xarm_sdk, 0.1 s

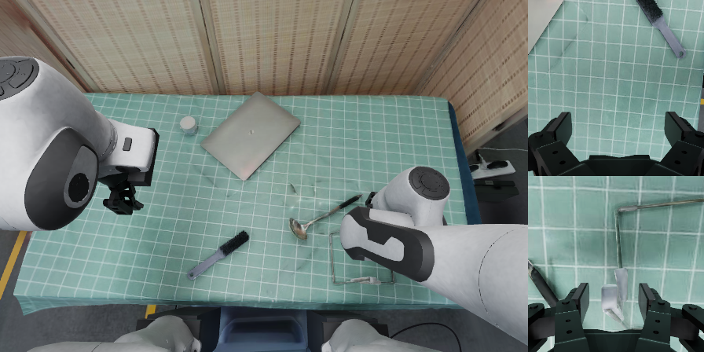R 316 -292 84, 0 0 -100, -100 6 0, 44. L 335 247 331, 3 0 -100, -100 1 -3, 81. Camera 139 -15 874, 37 2 -93, 2 -100 -1
right.set_servo_cartesian([316.2, -292.1, 84.5, 179.8, 0.1, -93.6])
right.set_gripper_position(442)
left.set_servo_cartesian([334.9, 247.4, 331.5, -178.4, 0.1, -90.7])
left.set_gripper_position(812)

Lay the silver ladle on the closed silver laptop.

right.set_servo_cartesian([316.1, -294.3, 114.1, 179.6, 0.1, -93.7])
right.set_gripper_position(443)
left.set_servo_cartesian([336.5, 219.7, 319.1, -178.4, 0.1, -89.7])
left.set_gripper_position(403)
